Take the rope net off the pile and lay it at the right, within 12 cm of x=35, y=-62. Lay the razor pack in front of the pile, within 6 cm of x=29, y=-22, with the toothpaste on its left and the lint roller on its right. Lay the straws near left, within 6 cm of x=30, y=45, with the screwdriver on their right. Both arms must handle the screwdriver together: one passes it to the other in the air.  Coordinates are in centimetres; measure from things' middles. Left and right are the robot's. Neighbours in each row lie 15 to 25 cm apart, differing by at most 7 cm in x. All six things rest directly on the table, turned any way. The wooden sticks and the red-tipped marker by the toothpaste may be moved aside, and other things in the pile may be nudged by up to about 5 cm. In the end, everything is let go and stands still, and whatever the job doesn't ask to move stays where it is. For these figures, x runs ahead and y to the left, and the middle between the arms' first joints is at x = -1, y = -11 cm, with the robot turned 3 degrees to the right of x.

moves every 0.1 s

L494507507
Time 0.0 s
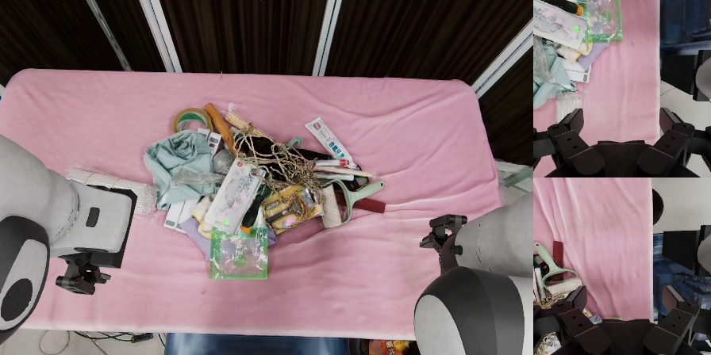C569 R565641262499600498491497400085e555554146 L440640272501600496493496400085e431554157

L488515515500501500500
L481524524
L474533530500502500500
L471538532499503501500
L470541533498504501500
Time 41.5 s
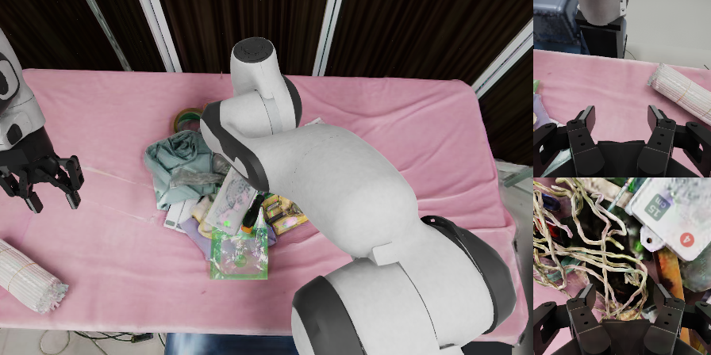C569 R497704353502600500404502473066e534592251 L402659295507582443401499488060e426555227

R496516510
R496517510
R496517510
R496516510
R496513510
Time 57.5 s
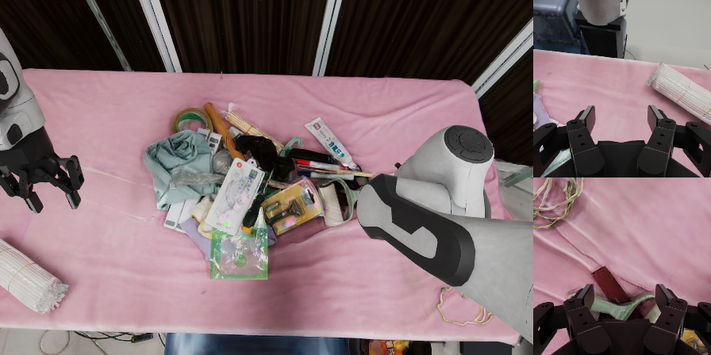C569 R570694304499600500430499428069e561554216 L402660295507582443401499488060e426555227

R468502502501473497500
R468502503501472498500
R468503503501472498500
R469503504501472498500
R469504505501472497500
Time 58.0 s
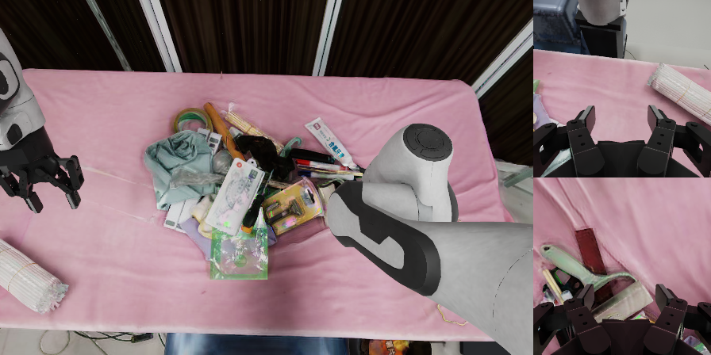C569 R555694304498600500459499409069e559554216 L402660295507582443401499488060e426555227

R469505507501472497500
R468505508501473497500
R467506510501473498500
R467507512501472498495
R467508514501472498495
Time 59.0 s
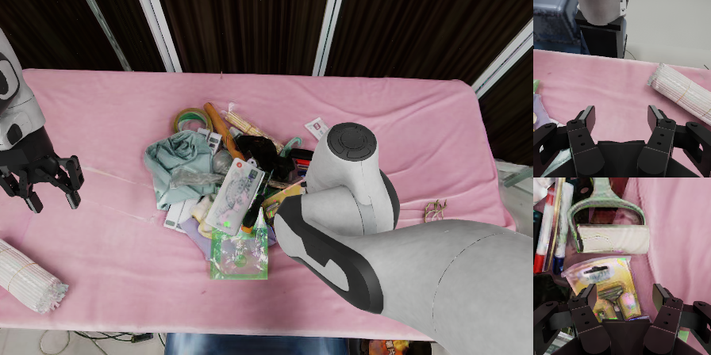C569 R529693305498600502519502402063e553555218 L402660295507582443401499488060e426555227

R483512513499485498500
R485511513499487498500
R487511512499489498500
R490511511499490498500
R491511511499491498500
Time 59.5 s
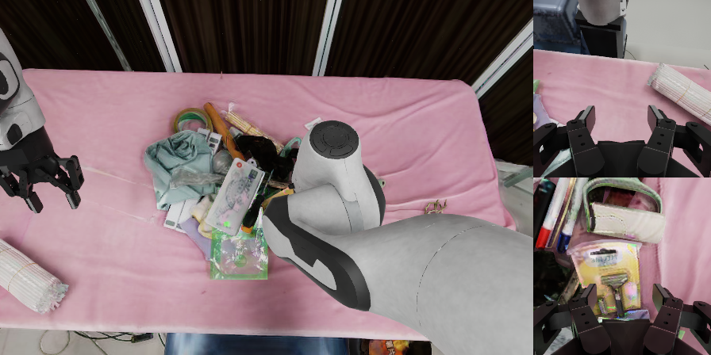C569 R524694306498600502533502406063e552556220 L402660295507582443401499488060e426555227

R492510511499491498500
R491510511499491498500
R492510511499492498500
R494510510499494499500
R497510510499496499500
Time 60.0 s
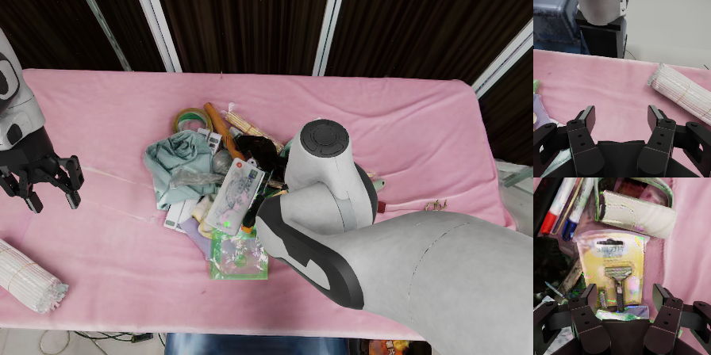C569 R521694307498600501540502408063e552557221 L402659295507582443401499488060e426555227

R500510510
R501510510
R501510510
R501510509
R501509509
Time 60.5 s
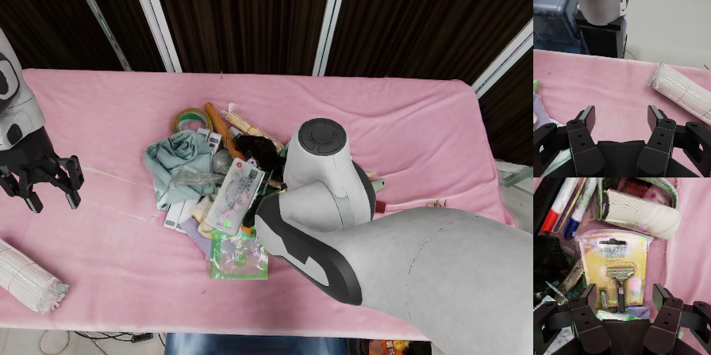C569 R520695308498600501542501409063e552558222 L402660295507582443401499488060e426555227

R501507507
R502504505
R503502503
R503501503
R502501502
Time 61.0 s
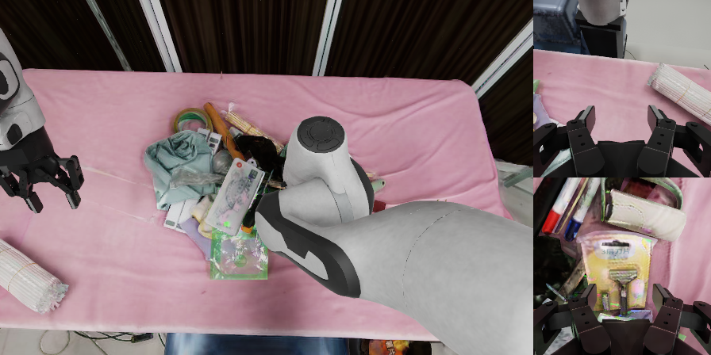C569 R520696309499600501543501410063e552559224 L402660295507582443401499488060e426555227

R501501502
hold
hold
hold
hold
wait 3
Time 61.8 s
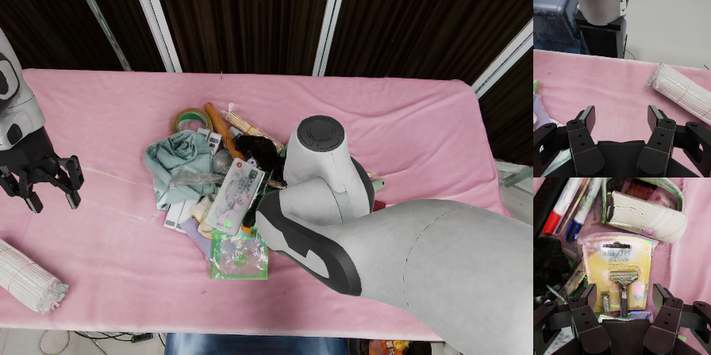C569 R521696309499600500543501410063e552559224 L402660295507582443401499488060e426555227

hold
hold
hold
R501502500
R502505500
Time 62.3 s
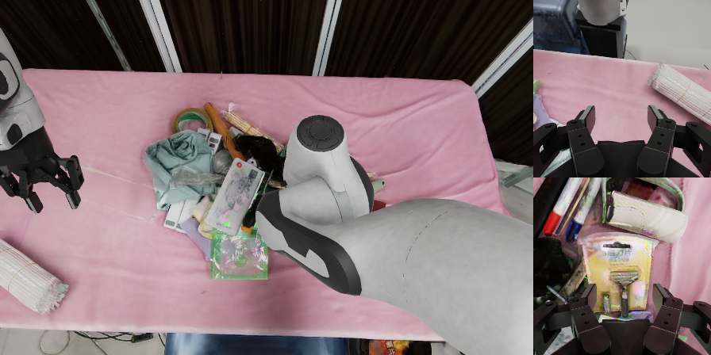C569 R521697309499600500543501410063e552559225 L402660295507582443401499488060e426555227

R502507500
R502509501
R502510502
R502510503
R501510504
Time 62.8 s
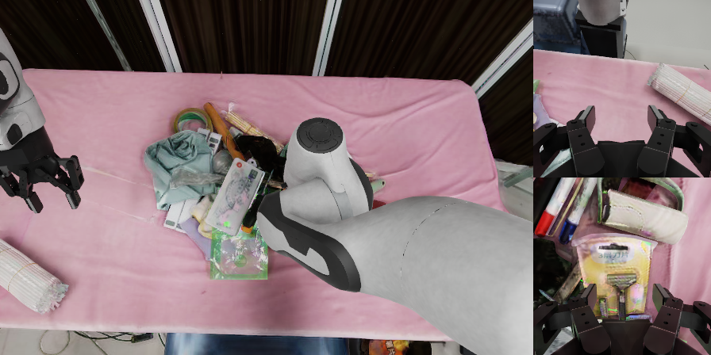C569 R521699309500600499543499410063e552560226 L402660295507582443401499488060e426555227

R501511505
R501510505
R502510504
R502510504
R503510504
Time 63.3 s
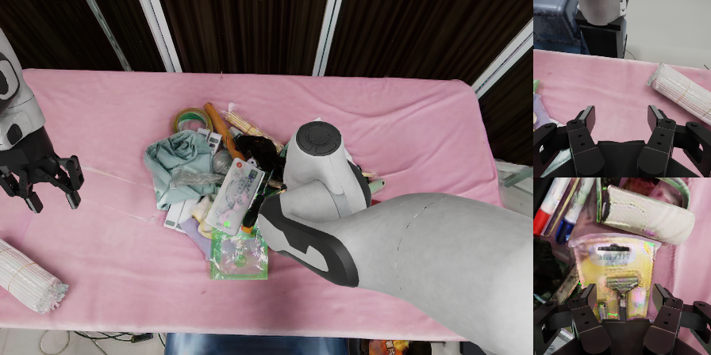C569 R521703309499600499543499410063e552562229 L402660295507582443401499488060e426555227

R502510504
R502510504
R502510504
R501510504
R501510504
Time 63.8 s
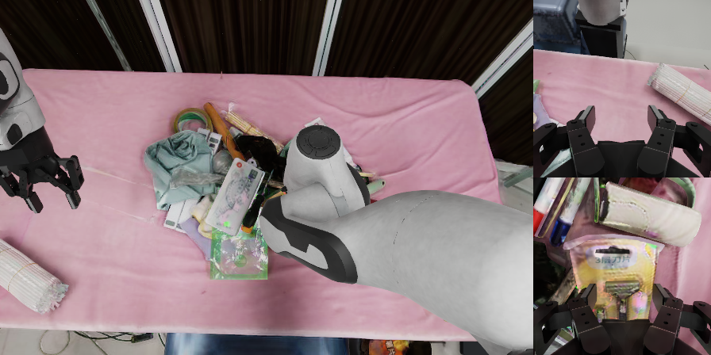C569 R521706309499600499543499409063e552563231 L402659295507582443401499488060e426555227

R501510504
R501510504
R501510504
R501510504
R501510503
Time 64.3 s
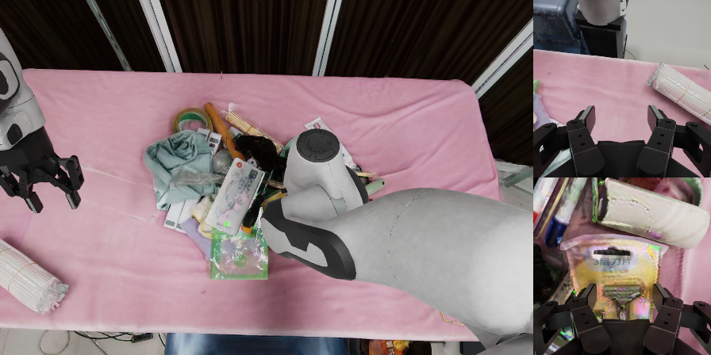C569 R521709309499600499542499409063e553565233 L402659295507582443401499488060e426555227

R501511503
R501511503
R500512502
R500513502
R500500500500500500500
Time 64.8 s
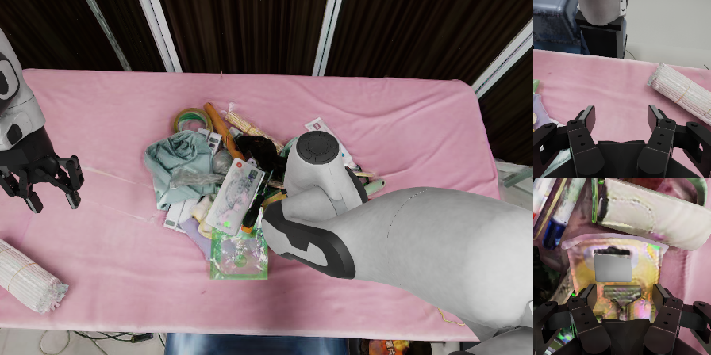C569 R522710309499600499542500409063e553566234 L402659295507582443401499488060e426555227

hold
hold
hold
R500501499500500500460
R500501499500500500460
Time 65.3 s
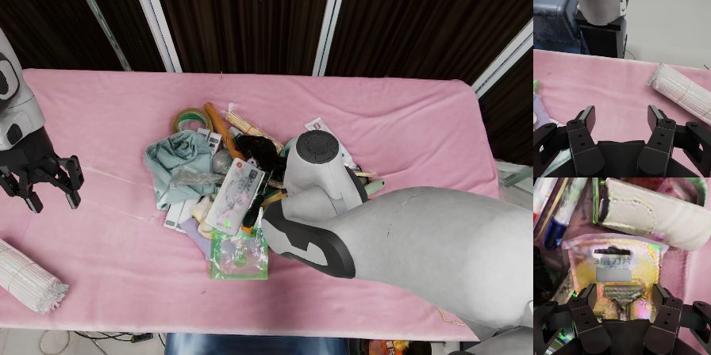C569 R521710310499600500542500409056e552566234 L402659295507582443401499488060e426555227

R500501499500500500460
R502503495499500500460
R502504494499500500462
R502504494499500500462
R502504494499500500462
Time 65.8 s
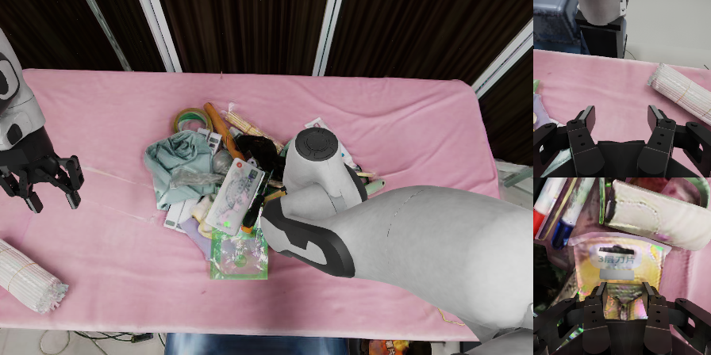C569 R521709311499600500543500409039e552565233 L402659295507582443401499488060e426555227

R502504494
R502504494
R502504494
R502504494
R504496489
R506488485
R507476483
R508464481
R507458483
R505454487
R503461492
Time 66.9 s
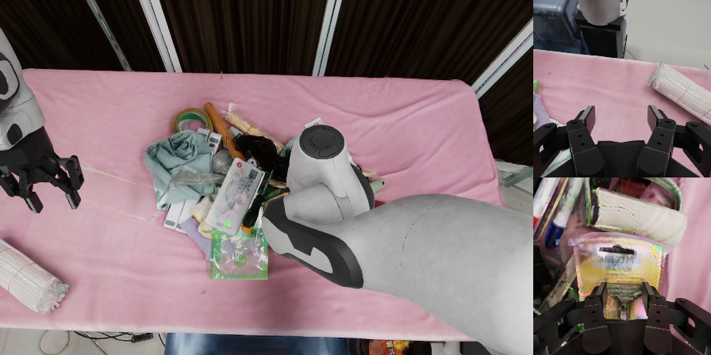C569 R523703307500600498541498409039e553562228 L402659295507582443401499488060e426555227

R501470494
R501479495
R500484496
R500486497
R500485498
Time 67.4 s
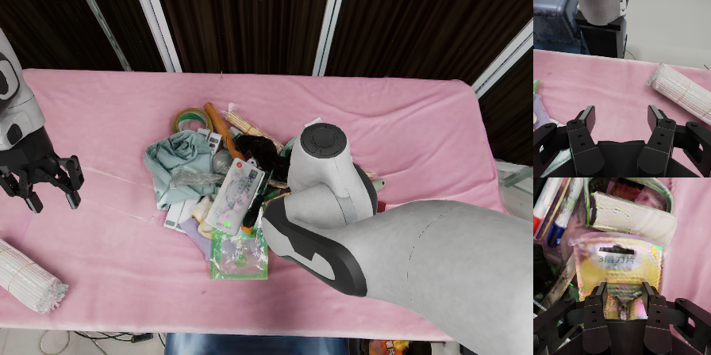C569 R523700306500600498541498409039e553560225 L402659295507582443401499488060e426555227

R500485499
R500485499
R500485499
R500485499
R499485499
R500485499
R500488498
R501492497
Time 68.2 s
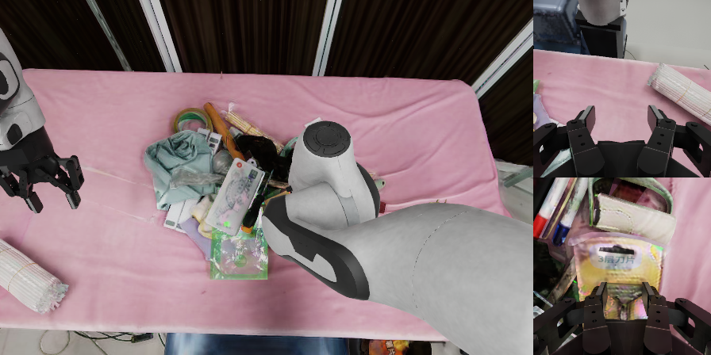C569 R523698306499600499542499409039e554559224 L402659295507582443401499488060e426555227

R500494497
R500495498
R500495499
R500495499
R500495499
R500495499
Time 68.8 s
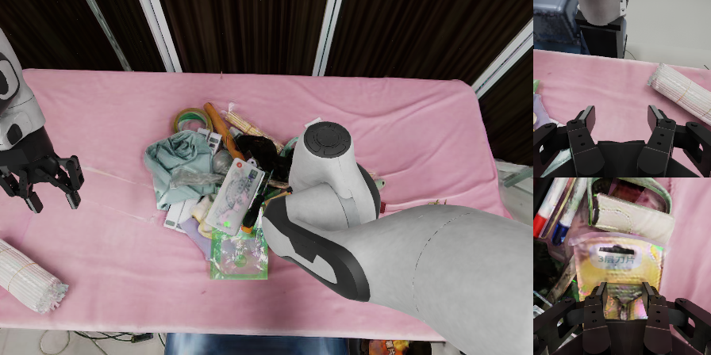C569 R523697306499600499542499409039e554558223 L402659295507582443401499488060e426555227

R500495499
R500495499
R500496499
R500497499
hold
hold
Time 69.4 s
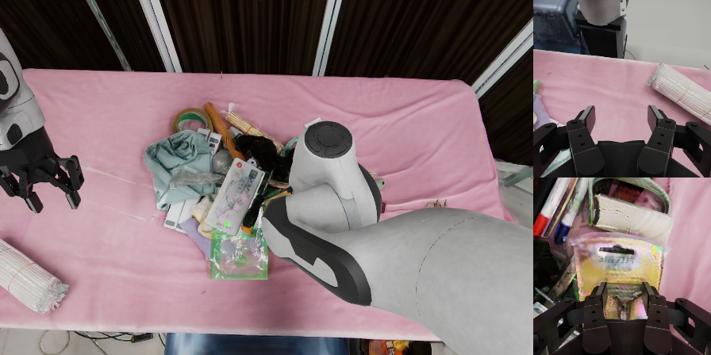C569 R523696306499600499543500410039e554557222 L402659295507582443401499488060e426555227

hold
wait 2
R501501488500503500490
R502501476500505500490
R503500463501507500490
R503498455502509500490
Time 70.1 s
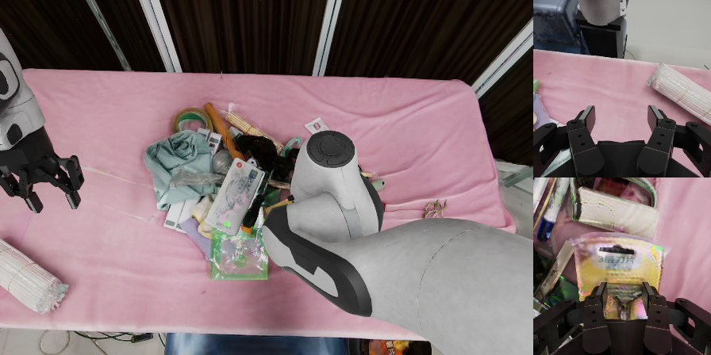C569 R524697299498600497540498408039e553556219 L402659295507582443401499488060e426555227

R504496452503511499490
R504495450503512499490
R504494450503512499490
R503495452503512499490
R503495452503512499490
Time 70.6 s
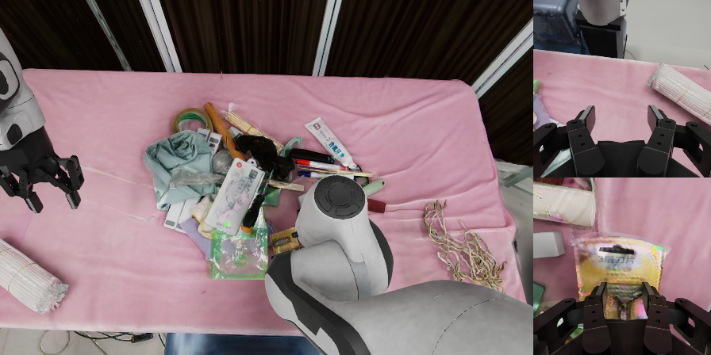C569 R526697281499600497529498404039e552551207 L402659295507582443401499488060e426555227

R502496452504512499490
R501496454504512499490
R500504459504510499490
R499511467504508499490
R498515475504507499490
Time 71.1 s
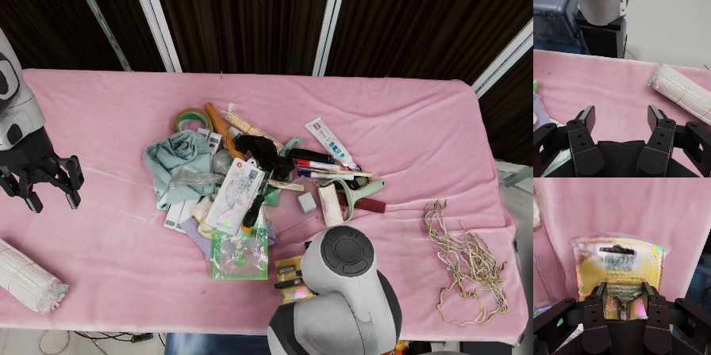C569 R528699265500600499520499402039e551548197 L402659295507582443401499488060e426555227

R496512486503506500490
R495513495502504500490
R493514502502502500490
R492516505
R492518505
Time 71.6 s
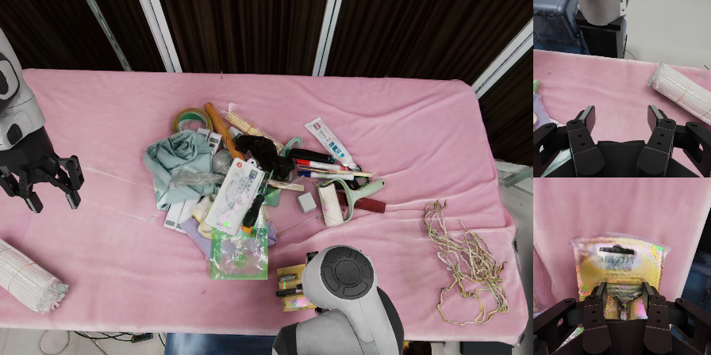C569 R529702261501600501517501401039e551548197 L402659295507582443401499488060e426555227

R492517505
R494518505
R494518506
R494518507
R494519507
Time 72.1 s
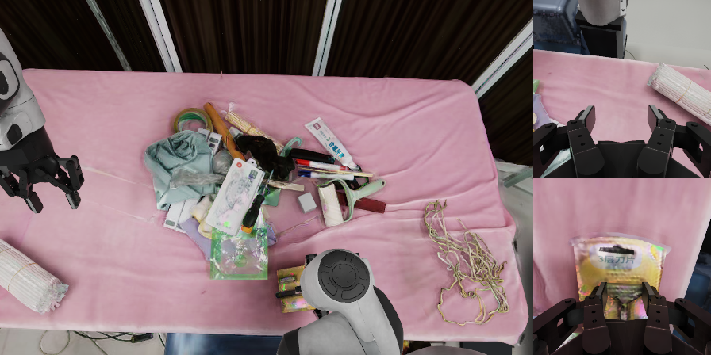C569 R529706260501600501517501402039e551549202 L402659295507582443401499488060e426555227

R493517507
R492514507
R491511508
R490509508500502502524
R490508509500502501524
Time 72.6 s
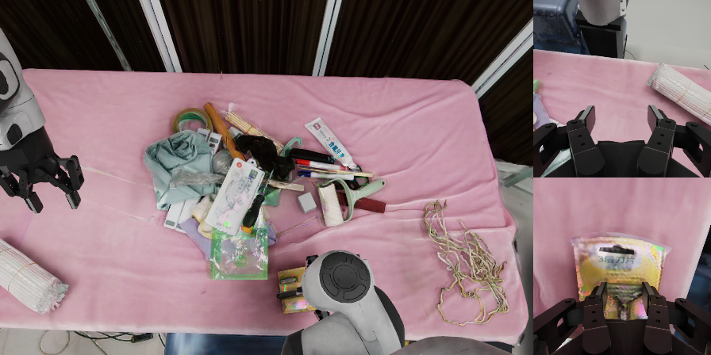C569 R529708260501600501517501401041e552550204 L402659295507582443401499488060e426555227

R490508509500502501524
R490508509500502501519
R490508509500501501507
R490508509
R491508507
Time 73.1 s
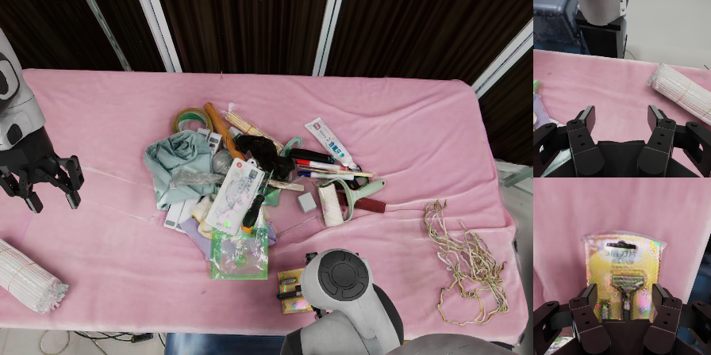C569 R529708261501600501517501401062e552550205 L402659295507582443401499488060e426555227

R492508505
R493508505
R493507505
R493507505
R493507504
R493507504
R494507504
R494507504
R494507504
R494507504
R494507504
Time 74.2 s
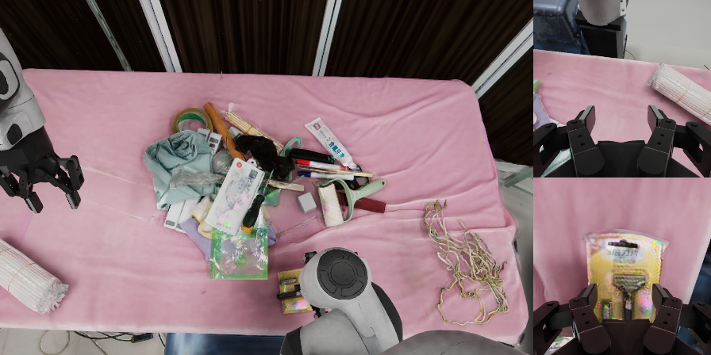C569 R528708261501600501516501401062e552550206 L402659295507582443401499488060e426555227

R494507504
R495506503
R497504502
R498501501
hold
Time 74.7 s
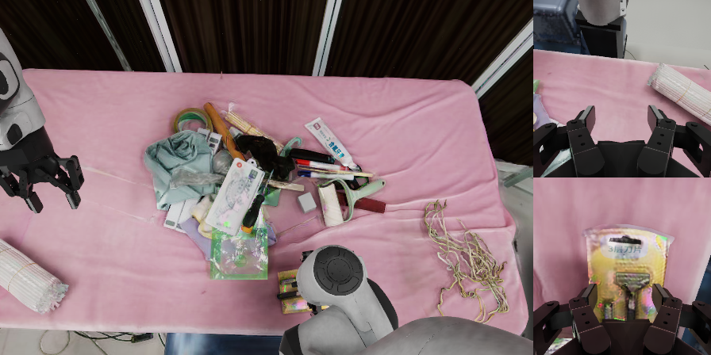C569 R527710262500600500516500401062e551552209 L402659295507582443401499488060e426555227

hold
hold
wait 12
R501483500
R501468500
R510452511
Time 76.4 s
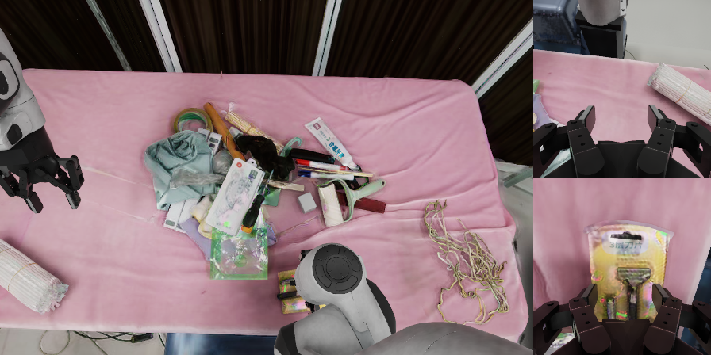C569 R526707262499600500514500401062e551551206 L402659295507582443401499488060e426555227

R522440521501496499500
R532452531501495500500
R536469535501495500500
R537488535499495501500
R527500525498495501500
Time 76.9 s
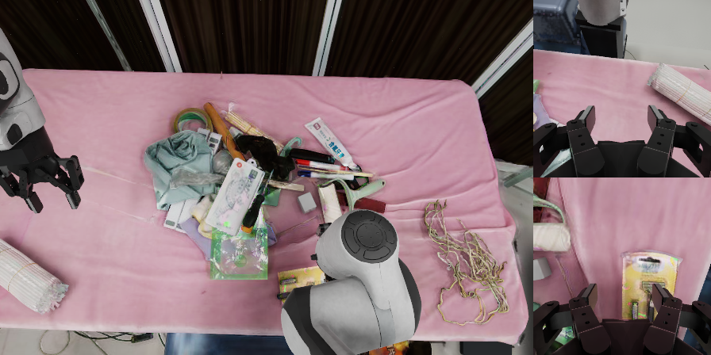C569 R535692274501600504518504402062e553547193 L402659295507582443401499488060e426555227

R526507526497494501500
R525510529496494501500
R528512535496493501500
R524512530496494501500
R525513532496494501500
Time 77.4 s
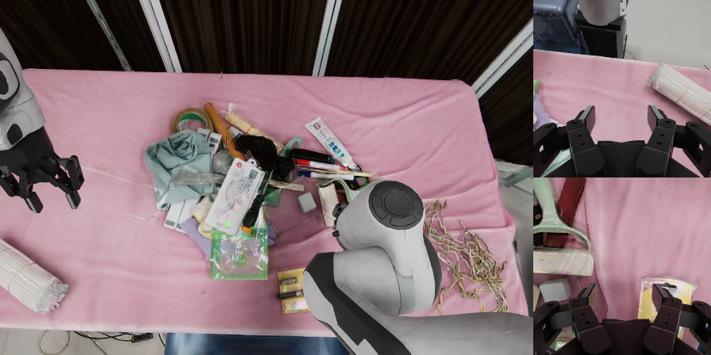C569 R545692285501600504522504402062e555549200 L402659295507582443401499488060e426555227

R526513533496494501500
R529512537496493501500
R524511531496494501500
R525512532497494502494
R526512534497493502494
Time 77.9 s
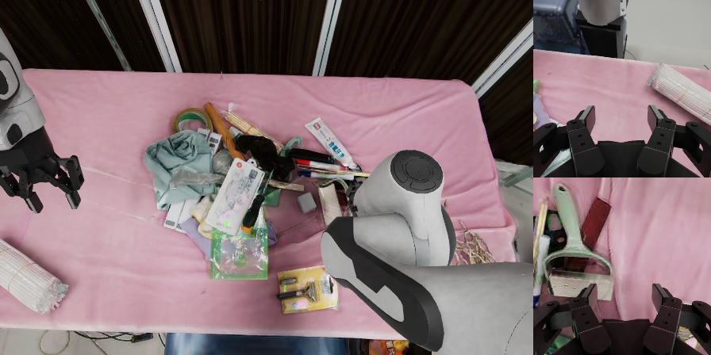C569 R553692296501600504525503403059e559551209 L402659295507582443401499488060e426555227

R529512537497492501495
R524512530497494501500
R525512532497494501500
R526513534497493501500
R529512538497492501500
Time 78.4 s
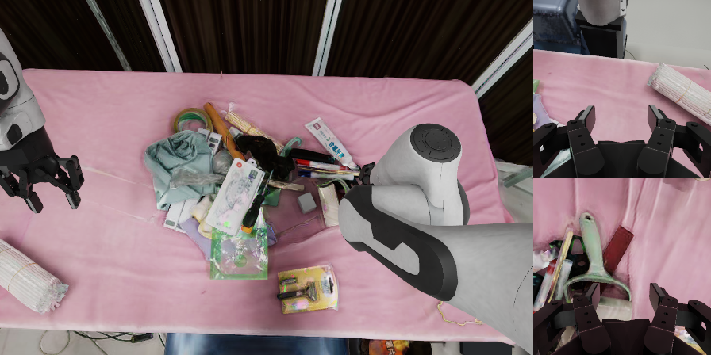C569 R563693308501600503530503405057e562555217 L402659295507582443401499488060e426555227

R524511532497494501500
R524512531497494502500
R521512528497494502500
R519511526497494502500
R518510523497494501500
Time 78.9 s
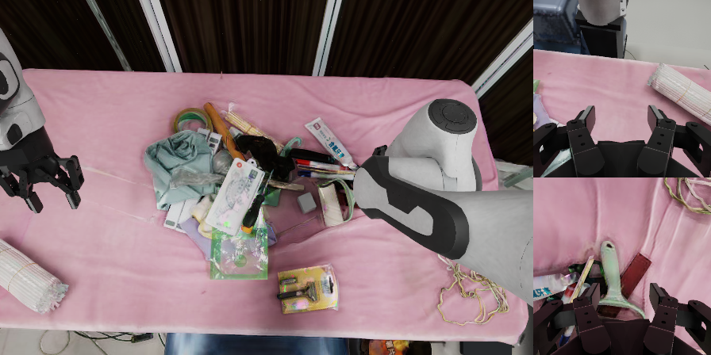C569 R571694318501600503533502406057e565559224 L402659295507582443401499488060e426555227

R515510519498495501500
R512510516498495501500
R510510513498495502500
R509509511498495502500
R509508510498496502500
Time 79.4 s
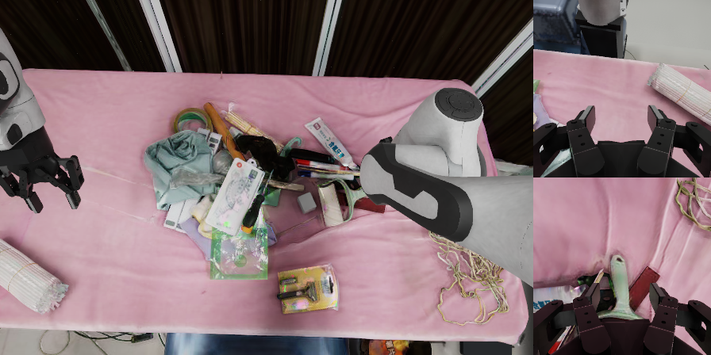C569 R574695323501600503535502407057e567561228 L402659295507582443401499488060e426555227

R508508510498496502500
R508508510497496502500
R506508508497496502500
R505509506498496502500
R504509504498496502500
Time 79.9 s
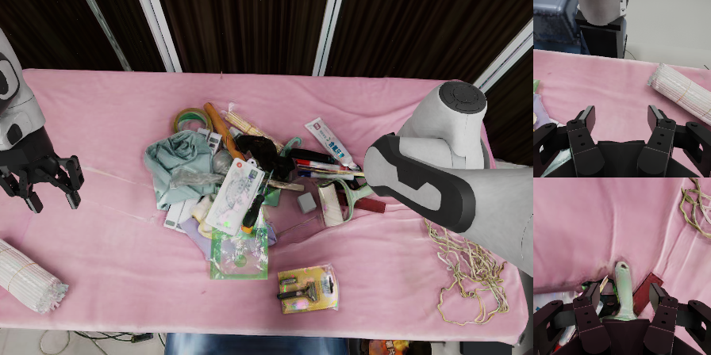C569 R576695326501600502536502407057e568563229 L402659295507582443401499488060e426555227

R503509502498496502500
R502508502498497502500
R502507502498497502500
R502507502498497502500
R502507501498497502500
R502507501498497502500
R502508501498497502500
R502508501498497502500
R502508501498497502500
R502508501498497502500
R502507501498497502500
R501507502499497501500
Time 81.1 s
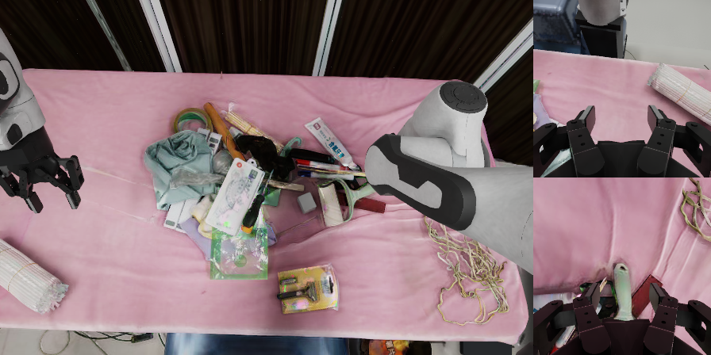C569 R577696326501600501538501407057e568563230 L402659295507582443401499488060e426555227

R500505502
R498503502
R498501501
R498501501
R498501501
R498501501
R498501501
R498501501
R498501501
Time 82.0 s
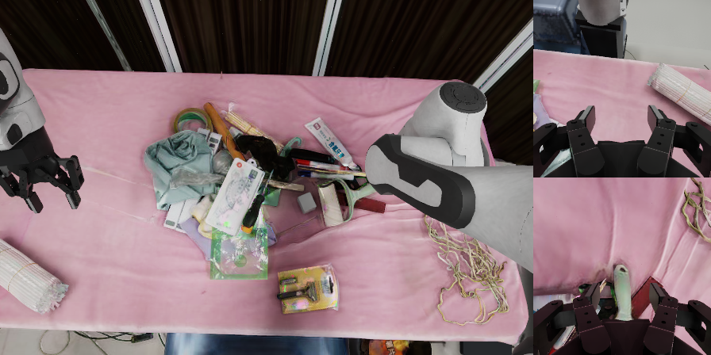C569 R577696326500600501539501408057e569564231 L402659295507582443401499488060e426555227

R498501501
R498501501
hold
hold
hold
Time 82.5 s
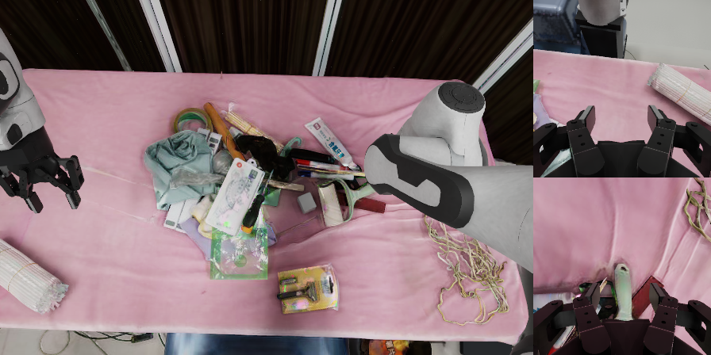C569 R577697326500600501539501408057e569564231 L402659295507582443401499488060e426555227

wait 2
R504511503500498501500
R507522505500495501500
R507529506500495501500
R506533506500497500500
R503532505
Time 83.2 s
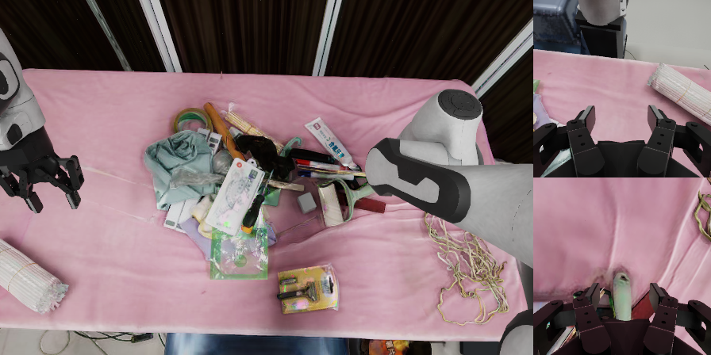C569 R578704327499600501543501410057e571568235 L402659295507582443401499488060e426555227

R501529504
R501526503
R502525502
R503517502
R503510502
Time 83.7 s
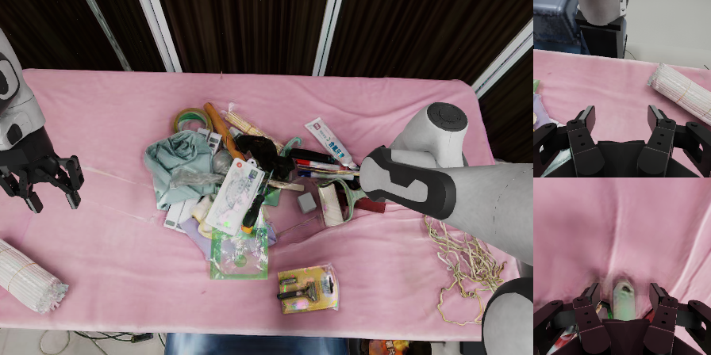C569 R578714327497600500543501410057e572573240 L402659295507582443401499488060e426555227

R504503502
R504499502
R504498502500499498460
R504498501500499498460
R504499500500500498460
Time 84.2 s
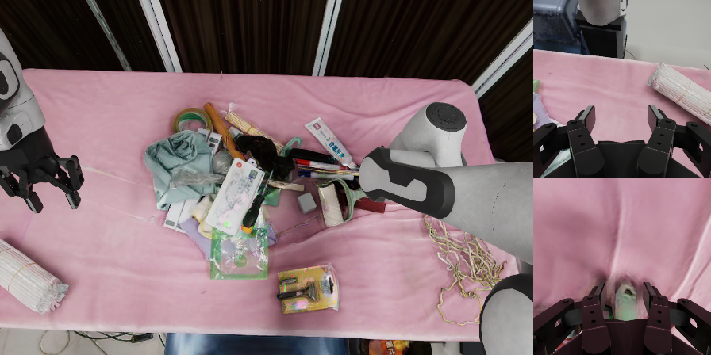C569 R578714328498600501544502410035e572574241 L402659295507582443401499488060e426555227

R504499499500500498460
R503500499500500498473
R502501498500500498475
R502501498500500498475
R502501498500500498475
R502501498
R502501498
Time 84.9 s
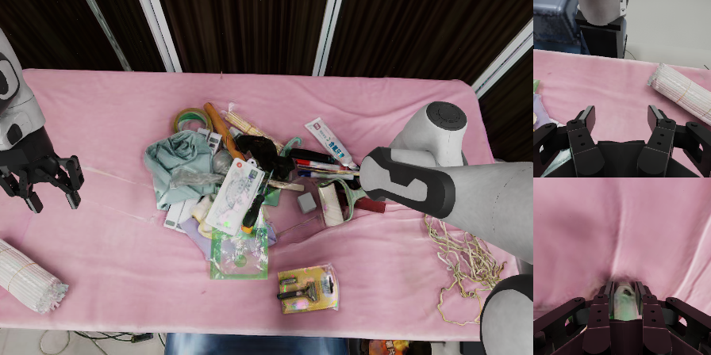C569 R578714328498600501544502410025e572574241 L402659295507582443401499488060e426555227

R502501498
R502501498
R502491498
R501480498
R501466498
